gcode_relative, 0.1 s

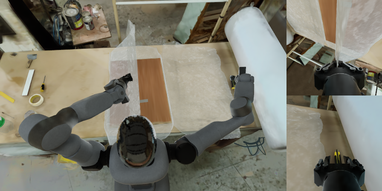R 603 -815 108, 61 -34 -72, -22 -94 26, 46. L 497 35 355, 80 -23 -55, -3 90 -43, 6. Camera -144 -11 1209, 49 -3 -87, -6 -100 0

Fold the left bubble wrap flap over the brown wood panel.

T1 G91 G1 X0.0 Y0.0 Z0.0 A0.0 B0.0 C0.0 S44.7
T2 G91 G1 X-0.6 Y-11.1 Z-11.5 A1.2 B-0.3 C0.3 S0.0
